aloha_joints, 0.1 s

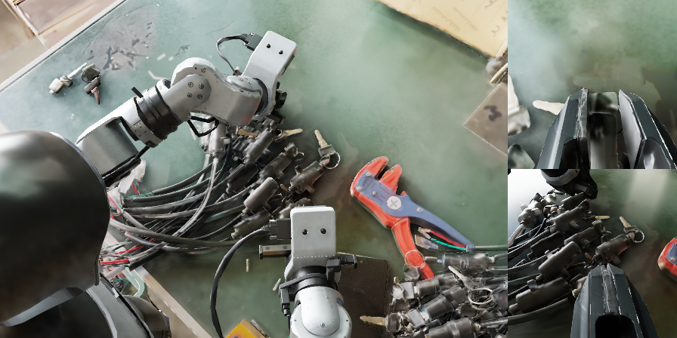R joints -20 -48 12 -39 54 44 4, 289 -52 79, 63 68 -38, 74 -68 1, 0. L joints -62 21 -11 24 -73 59 66, 427 124 19, 64 16 -75, 22 -98 -2, 22. Camera 49 -199 758, 32 31 -90, 70 -72 0
[-1.081, 0.375, -0.193, 0.426, -1.276, 1.037, 1.148, 0.27, -0.351, -0.830, 0.206, -0.675, 0.946, 0.772, 0.063, 0.00]

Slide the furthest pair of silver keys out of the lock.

[-1.001, 0.362, -0.147, 0.276, -1.362, 1.093, 1.276, 0.00, -0.556, -0.811, 0.356, -0.684, 0.869, 0.887, 0.018, 0.00]
